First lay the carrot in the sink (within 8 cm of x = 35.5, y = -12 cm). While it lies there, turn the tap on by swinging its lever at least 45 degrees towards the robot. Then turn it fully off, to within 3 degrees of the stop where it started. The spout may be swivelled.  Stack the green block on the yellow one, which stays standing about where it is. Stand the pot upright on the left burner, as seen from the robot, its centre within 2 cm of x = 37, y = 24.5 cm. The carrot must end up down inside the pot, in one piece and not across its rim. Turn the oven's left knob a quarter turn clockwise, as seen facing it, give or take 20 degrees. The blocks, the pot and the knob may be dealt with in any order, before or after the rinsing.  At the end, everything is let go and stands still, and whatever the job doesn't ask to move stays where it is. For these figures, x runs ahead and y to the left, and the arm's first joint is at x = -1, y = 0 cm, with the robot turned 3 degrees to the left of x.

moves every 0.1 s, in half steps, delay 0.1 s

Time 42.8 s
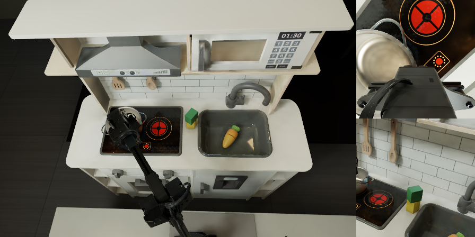C561 R454676333508599514434495575008

hold
hold
hold
R498502501500498500521
R500502500500498500521
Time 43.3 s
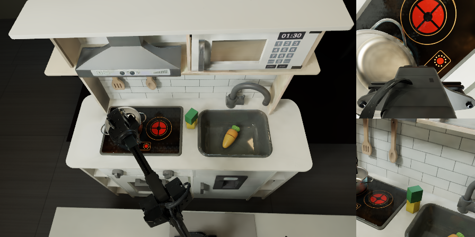C561 R453676333507599514434494575010

R502500499500500500516
hold
hold
hold
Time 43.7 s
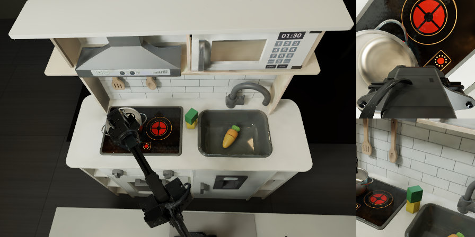C561 R453675333507599515434493575028

hold
R498472496
R497442497500498500500
R527450491497496499523
R555468487497494497523
R559476486496498495512
